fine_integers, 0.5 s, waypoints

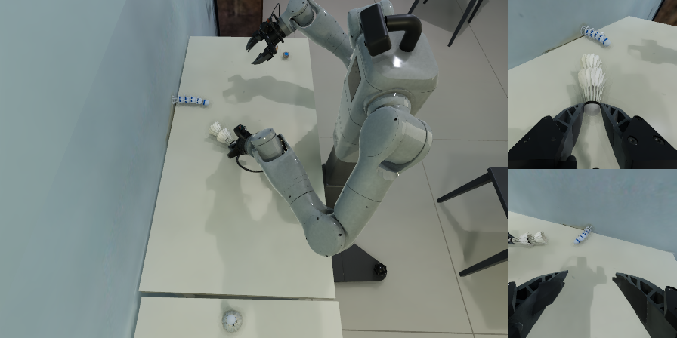R 361 -408 132, 75 30 -59, 38 -93 2, 79. L 408 -24 38, 50 -51 -70, -71 -70 0, 24. Camera 300 618 982, 3 -49 -87, -100 -5 0
36068,-40829,13216,-26144,-5285,-13358,7880,40814,-2404,3793,24465,-10197,10236,2418

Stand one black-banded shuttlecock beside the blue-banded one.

36068,-40829,13216,-26144,-5285,-13358,7880,40060,-1402,4938,24798,-10348,9852,2210
